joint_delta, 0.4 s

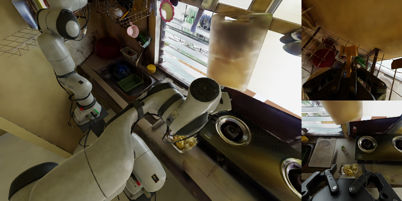R joints -6 -63 -6 -160 0 124 -10, 349 -384 543, 48 0 -88, 0 -100 0, 89. L joints 13 1 4 -89 5 120 -10, 654 541 694, 46 21 -86, 42 -91 0, 22. Camera -60 -446 1089, 42 43 -80, 72 -70 0

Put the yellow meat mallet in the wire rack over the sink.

L503514502512495501518523
